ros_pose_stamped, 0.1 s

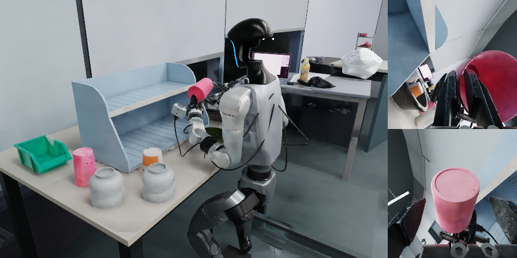R 243 -124 225, 61 57 55, 71 -9 -70, 84. L 272 -52 201, 52 -72 45, -44 22 87, 8. Camera -343 922 528, 49 -78 -37, -85 -53 0
right_pose: {position: {x: 0.2429, y: -0.1241, z: 0.2250}, orientation: {x: -0.473, y: 0.055, z: -0.569, w: 0.671}}
right_gripper: {position: 0.0836}
left_pose: {position: {x: 0.2718, y: -0.0523, z: 0.2012}, orientation: {x: 0.513, y: 0.102, z: 0.352, w: 0.776}}
left_gripper: {position: 0.0081}

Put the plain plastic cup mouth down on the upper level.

right_pose: {position: {x: 0.2523, y: -0.1107, z: 0.2353}, orientation: {x: -0.472, y: 0.052, z: -0.569, w: 0.672}}
left_pose: {position: {x: 0.2718, y: -0.0523, z: 0.2010}, orientation: {x: 0.513, y: 0.102, z: 0.353, w: 0.776}}
left_gripper: {position: 0.0000}
